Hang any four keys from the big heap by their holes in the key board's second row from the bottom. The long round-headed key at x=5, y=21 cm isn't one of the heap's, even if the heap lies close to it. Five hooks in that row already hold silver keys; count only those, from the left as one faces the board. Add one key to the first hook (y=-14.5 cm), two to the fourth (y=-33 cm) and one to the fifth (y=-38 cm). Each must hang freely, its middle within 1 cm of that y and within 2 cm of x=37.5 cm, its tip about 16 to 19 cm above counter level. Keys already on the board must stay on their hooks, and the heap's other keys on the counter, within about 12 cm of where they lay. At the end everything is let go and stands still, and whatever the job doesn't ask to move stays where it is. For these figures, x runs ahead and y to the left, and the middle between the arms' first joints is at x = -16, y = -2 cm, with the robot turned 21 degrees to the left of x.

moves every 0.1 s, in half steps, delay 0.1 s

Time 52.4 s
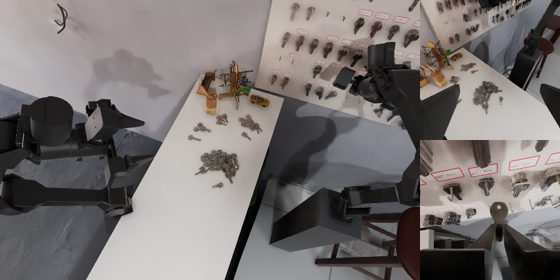C563 R623667379531578554585502447007 L461624316581551530535499406086

R544488480503502491494
R524494488
R507496496
hold
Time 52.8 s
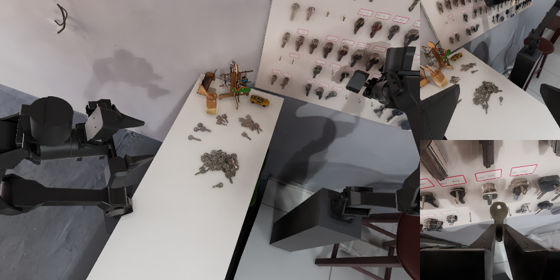C563 R629665377535576555584500446007 L461624316581551530535499406086

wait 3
R501500504
R500502508
R501502510
R500502508
R500502508
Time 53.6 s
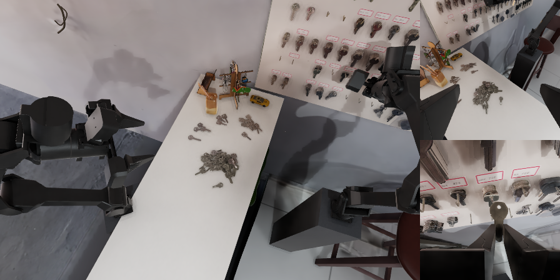C563 R629665378535576555584500447007 L461624316581551530535499406086

R500502508
R501502510
R500502508
R501502510
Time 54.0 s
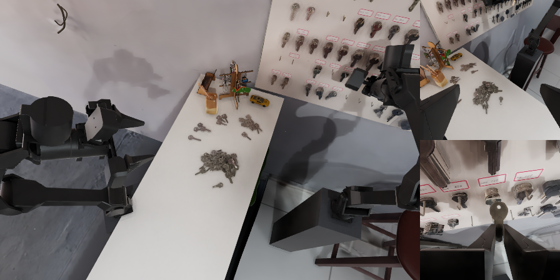C563 R629666380535576555585500447007 L461624316581551530535499406086

R500504508
R500502506
R501504504
R501506504
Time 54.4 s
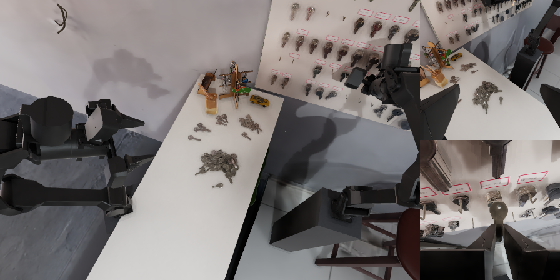C563 R630666381535576555585500447007 L461624316581551530535499406086

R499510504
R499510504
R499510504
R501506504
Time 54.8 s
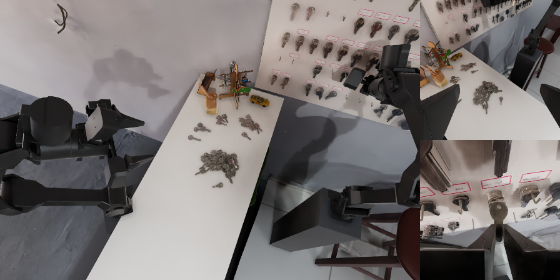C563 R630668382535576555585500447007 L461624316581551530535499406086

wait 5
R500504500
R503504501
R502506499505500496494
R500506500512498492494
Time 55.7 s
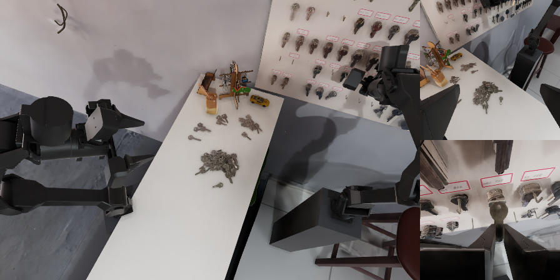C563 R630669382535575556584500446007 L461624316581551530535499406086

R502506499517498488494
R502506499514498491494
R503504501514498491494
R503504501518496490494
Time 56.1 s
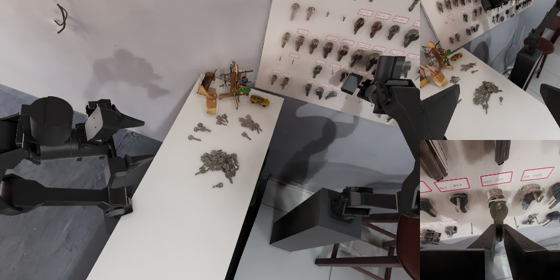C563 R630670382539567564585500448007 L461624316581551530535499406086

R502508499519496488494
R503506501516498491494
R504504501518498490494
R503506501520496490494
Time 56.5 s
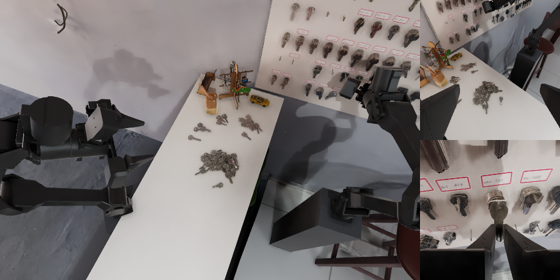C563 R631672382542555572587500450007 L461624316581551530535499406086

R503508501521496487494
R503504501514498491494
R503504501516498491494
R503504501520496490494
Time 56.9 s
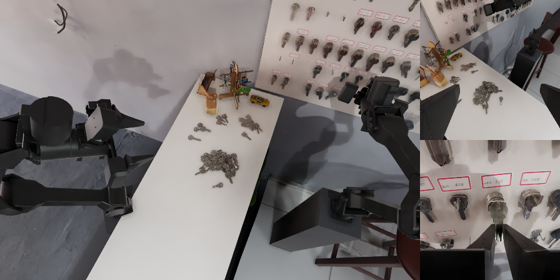C563 R631673383544542579588500452007 L461624316581551530535499406086

R503506501518498490494
R501504504520496490494
R504504505524496488494
R505504503520498490494
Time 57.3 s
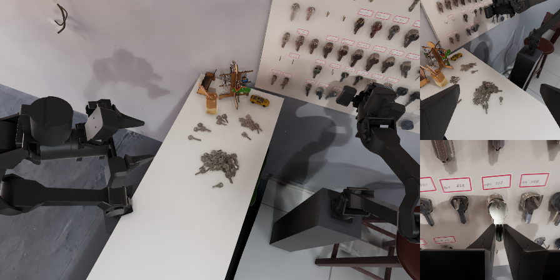C563 R632674384544526586589500454007 L461624316581551530535499406086

R503504503516498491494
R501502504518496490494
R503504503520496490494
R503504503520496490494
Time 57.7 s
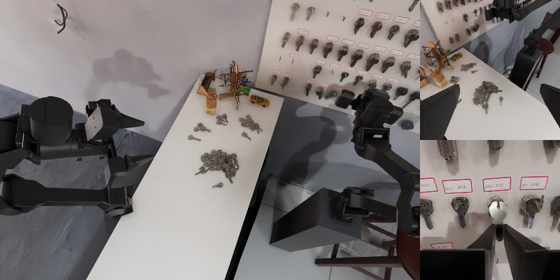C563 R632674385543510590590500457007 L461624316581551530535499406086

R501502504520498490494
R503502503520498490494
R503502503520496491494
R503502503520496491494
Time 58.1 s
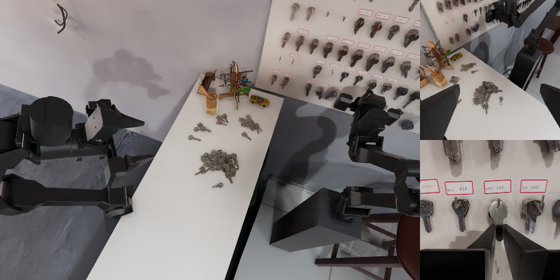C563 R633675386542496591591500458007 L461624316581551530535499406086

R501500502513498494494
hold
R501496497
hold
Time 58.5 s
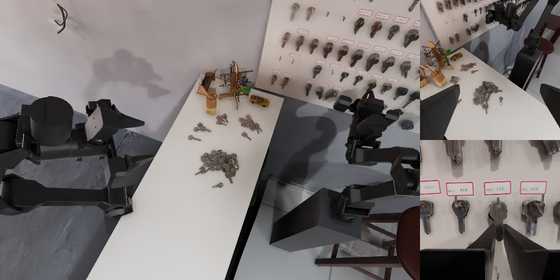C563 R633675386541490591591499459007 L461624316581551530535499406086

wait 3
R500500500500500500514
R500500500500500500511
R498500501500500500510
hold
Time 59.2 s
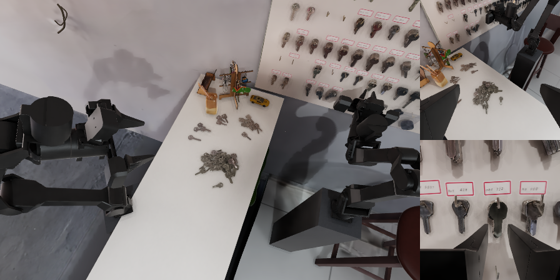C563 R633675386541490591591499459015 L461624316581551530535499406086

hold
hold
hold
R499498496
R497496490
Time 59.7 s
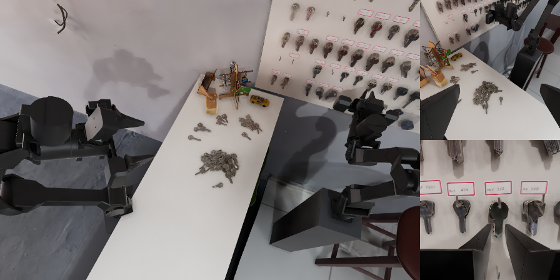C563 R633675386541490591591499459015 L461624316581551530535499406086

R494498489
R498498494
R495488483
R489478472
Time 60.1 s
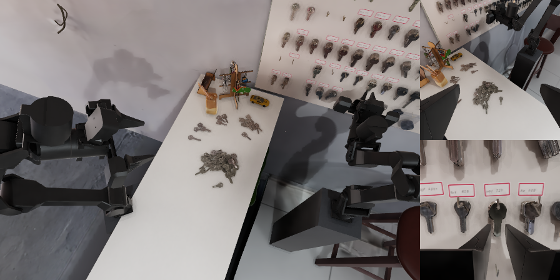C563 R632673383541490591591500459015 L461624316581551530535499406086

R491486480
R496498493
hold
hold
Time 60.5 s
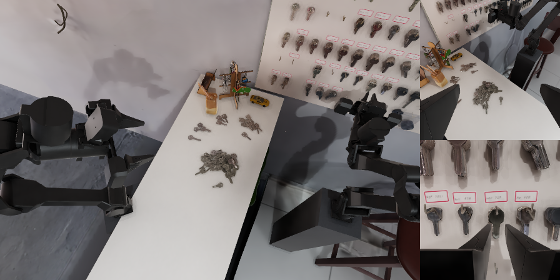C563 R631671381541490591591500459015 L461624316581551530535499406086

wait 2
R497502503498498501500
R485506511497494503500
R468514525494488508500
R450522535489484512500
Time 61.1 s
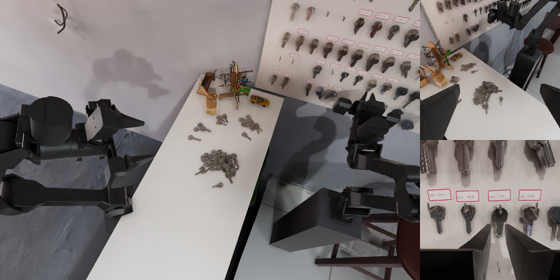C563 R628673383538493592593500462015 L461624316581551530535499406086

R434528542485480513500
R414534546480476515500
R397538545476472518500
R380546540472470519500
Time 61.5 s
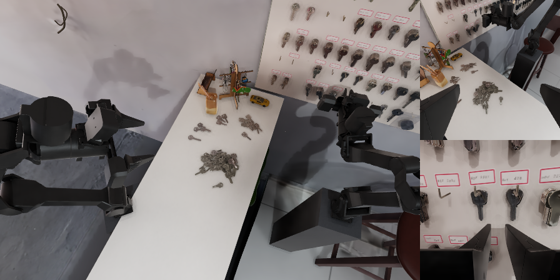C563 R611680392522509597597507478015 L461624316581551530535499406086

R367552529470468518500
R352552517467466515500
R343556501462466514500
R337558482461468510500
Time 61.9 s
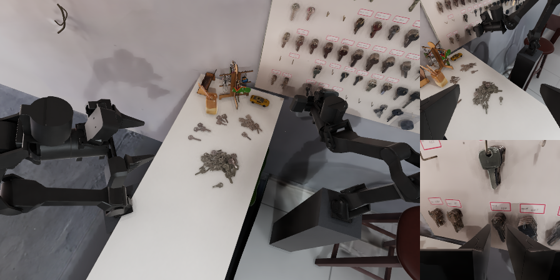C563 R582690395497533594599515498015 L461624316581551530535499406086

R333558462460470506500
R337556442459470502500
R344554423460472500500
R355552407461474496500
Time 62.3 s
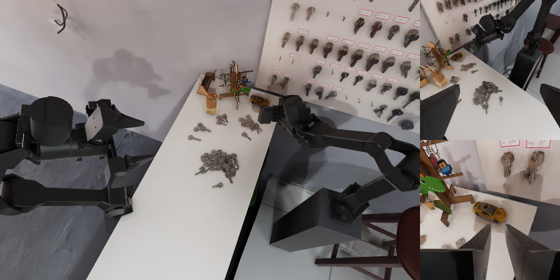C563 R550702384478558579597519513015 L461624316581551530535499406086

R370550392463474491500
R386544383466476486500
R403538378470480484500
R419534375474482483500
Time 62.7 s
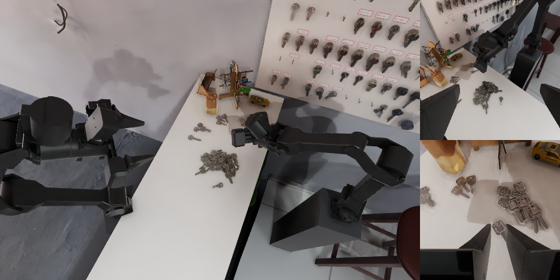C563 R526711361473576558596515525015 L461624316581551530535499406086

R434528378479484481500
R451522385483484480500
R464518394486486481500
R474514405488488483500
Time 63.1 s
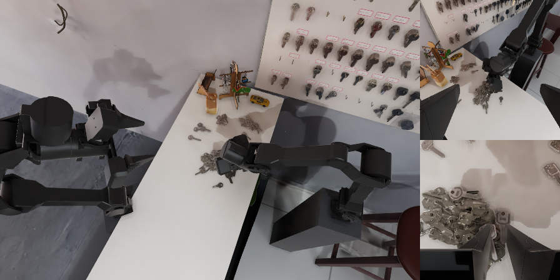C563 R515715338478586545594506534015 L461624316581551530535499406086

R482512417491492484500
R488506437496494487500
R494504454497496490500
R496502474
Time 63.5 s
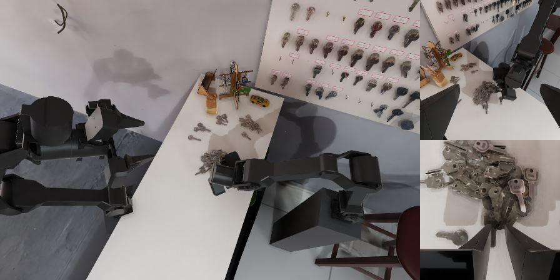C563 R513717324484590541592499539015 L461624316581551530535499406086

R497502490
hold
hold
hold
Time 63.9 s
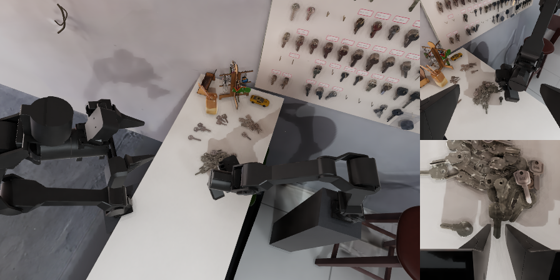C563 R512717323485590540592498539015 L461624316581551530535499406086

hold
R500504500
R501506502
R500508500
R500510500500502500500
R503510501
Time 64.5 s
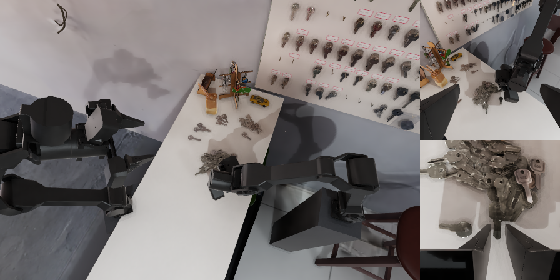C563 R512718323485590541592498538015 L461624316581551530535499406086

R500510500500502500500
R501510502
R500510500500504500500
R500508500
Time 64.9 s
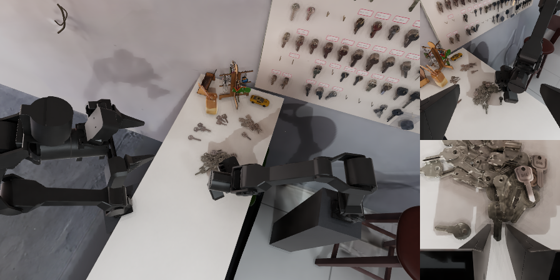C563 R512720323485590541593498537015 L461624316581551530535499406086

R502508499
R502506499
R500504500
R500504500
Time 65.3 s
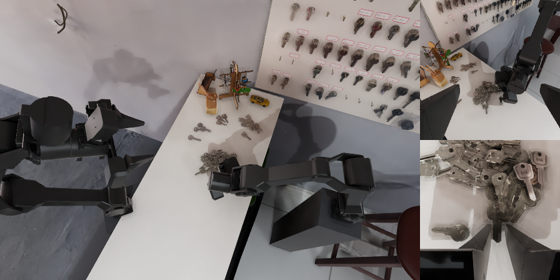C563 R513721323486590541594499535015 L461624316581551530535499406086

R500506500
R502508499
R502506499
R502506499
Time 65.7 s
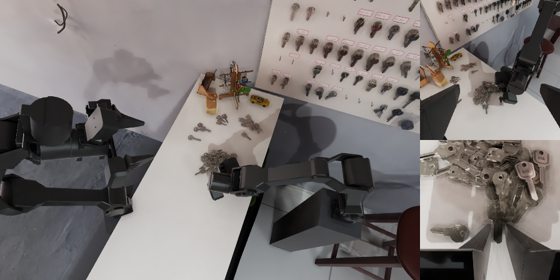C563 R512722323485590541593499536015 L461624316581551530535499406086

R500500500
R500500500
hold
hold
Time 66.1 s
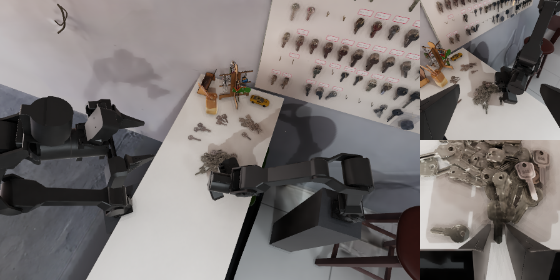C563 R512722323485590541593499536015 L461624316581551530535499406086

R500502500500500500485
R500502500500500500485
R502502499500500500493
R503502501500500500494
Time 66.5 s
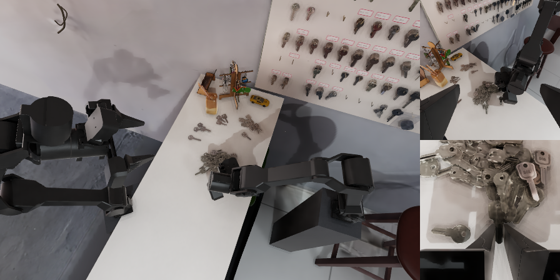C563 R512722323485590541593499536007 L461624316581551530535499406086

R502502499500500500494
R505500490
R509498482
R506498486
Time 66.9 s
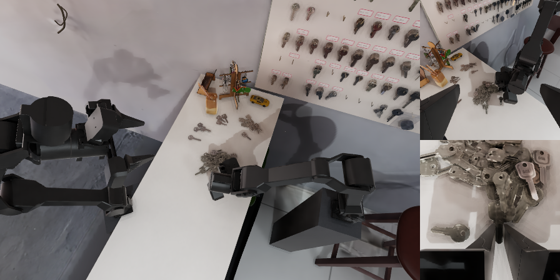C563 R513722322485590542593499536007 L461624316581551530535499406086

R503498484
R505498482
R507496481
R503498489
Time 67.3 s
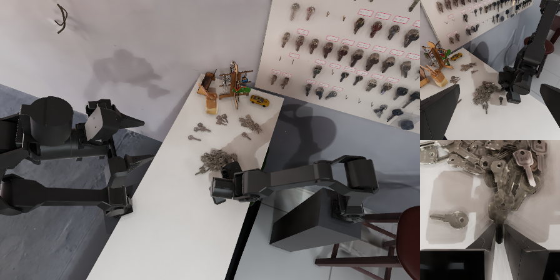C563 R515722319486590541593498536007 L461624316581551530535499406086

R502492487
R503484484
R501466489
R497450497
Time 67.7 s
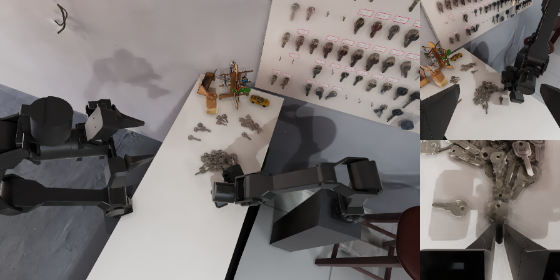C563 R515719316486590541593498536007 L461624316581551530535499406086

R497464499
R497486499
hold
R498498501
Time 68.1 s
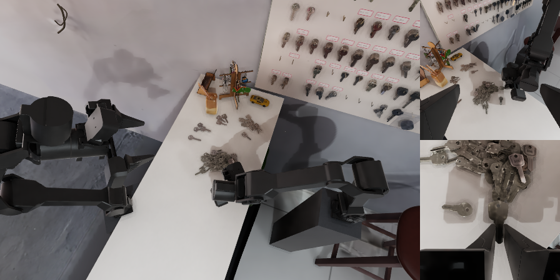C563 R515715317486590541593498536007 L461624316581551530535499406086

hold
hold
R497496499
hold
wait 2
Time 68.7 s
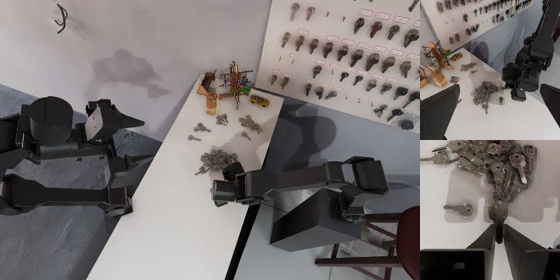C563 R515715317485590541593499536007 L461624316581551530535499406086

hold
R502500506
R504494520500504500494
R511486541500508500494
R517478562501512502494
R527472580501516502494
R538464595501518504494
